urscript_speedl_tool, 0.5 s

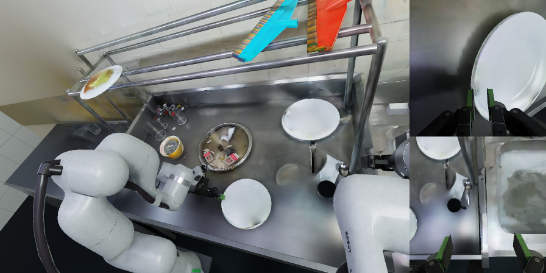R 256 557 278, 15 88 46, 95 0 -30, 88. L -305 934 465, 52 85 -9, 79 -52 -32, 22. Camera 959, -29 69 66, 92 39 0

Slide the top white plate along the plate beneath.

speedl(in_tool([0.000, 0.000, 0.000, 0.00, 0.00, 0.00]), a=5) # right
rq_move(0) # right
speedl(in_tool([0.000, -0.001, 0.001, 0.00, 0.00, 0.00]), a=5) # left
rq_move(190) # left
